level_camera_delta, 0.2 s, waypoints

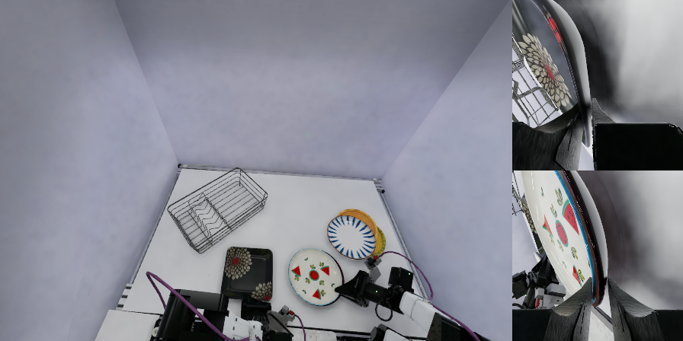R 320 856 201, -66 56 50, 53 82 -23, 16. L -23 878 181, 3 64 77, -4 77 -64, 7. Camera 896, 1 73 68, 100 -1 0

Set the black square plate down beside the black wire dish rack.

R490508477486500505484 L498502496497500501493
